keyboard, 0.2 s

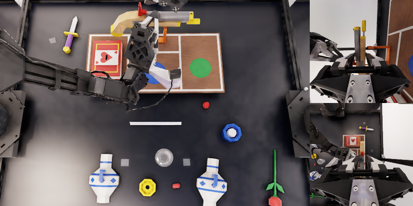R -18 468 387, -58 82 -1, -1 1 100, 23. L -3 551 377, 34 1 94, -1 100 0, 39. Camera 693, -1 96 27, 100 1 0

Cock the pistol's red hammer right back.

R> x1 L> a1 f3 x13
